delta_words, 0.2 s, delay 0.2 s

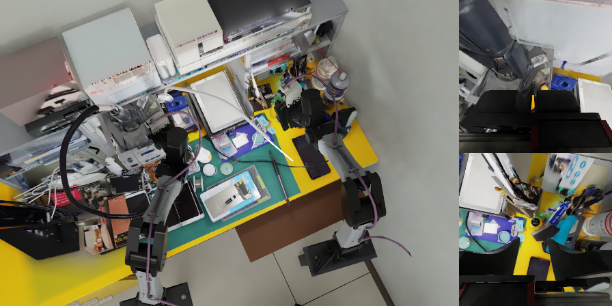R 177 1355 527, -46 63 62, 80 0 59, 64. L -254 1303 470, -59 22 78, 79 -4 61, 2. Camera 1463, -1 96 27, 100 1 0

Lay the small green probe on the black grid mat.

R left 11 down 34 away 22 tipaway 0 open 1 L right 17 up 35 near 26 tipnear 2 cw 1 close 2
